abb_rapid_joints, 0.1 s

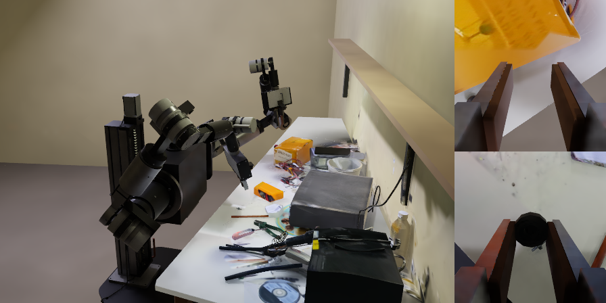R joints 53 89 -14 -91 137 61 45, 373 -32 105, 16 33 -93, 60 -78 -17, 17. L joints -28 49 -47 -96 -122 139 -34, 416 523 203, 20 -8 -98, -69 -72 -7, 22. Torso joints 237. Base. Head 1 43. Camera 763 -1686 866, -25 90 -34, 96 27 0
T_ROB_R: MoveAbsJ [53.0,89.3,-13.7,-90.6,137.3,61.3,44.8], vmax, fine, tool0;
T_ROB_R: g_MoveTo 17.2;
T_ROB_L: MoveAbsJ [-28.1,49.2,-47.5,-95.7,-122.3,139.2,-34.4], vmax, fine, tool0;
T_ROB_L: g_MoveTo 22.2;
Set_torso [237.0];
Set_base [0.0,0.0,0.0];
Set_head [1.4,43.4];

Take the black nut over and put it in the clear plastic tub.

T_ROB_R: MoveAbsJ [52.4,94.3,-14.7,-82.2,134.8,51.1,54.7], vmax, fine, tool0;
T_ROB_R: g_MoveTo 0.0;
T_ROB_L: g_MoveTo 22.5;
Set_base [0.0,0.1,0.0];
Set_head [1.3,43.4];
